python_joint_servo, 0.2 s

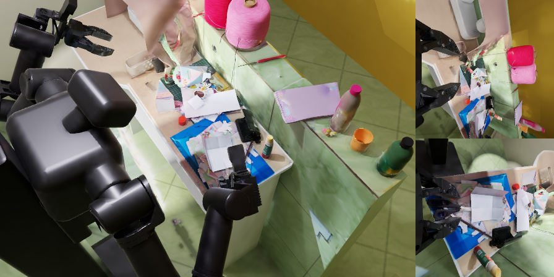R joints -4 -47 11 -137 2 62 68, 373 -165 62, 20 55 -81, 94 -34 0, 48. L joints 25 26 76 -151 9 75 -87, 268 444 246, 76 -31 -57, -38 -93 1, 67. Camera -37 -634 1265, 30 45 -84, 83 -56 0
right.servo_j([-0.075, -0.814, 0.189, -2.383, 0.042, 1.074, 1.184])
right.gripper.move(0.048)
left.servo_j([0.440, 0.456, 1.321, -2.637, 0.152, 1.302, -1.513])
left.gripper.move(0.067)

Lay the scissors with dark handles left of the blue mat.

right.servo_j([-0.090, -0.806, 0.215, -2.373, 0.050, 1.073, 1.175])
right.gripper.move(0.046)
left.servo_j([0.455, 0.459, 1.336, -2.635, 0.208, 1.298, -1.473])
left.gripper.move(0.026)
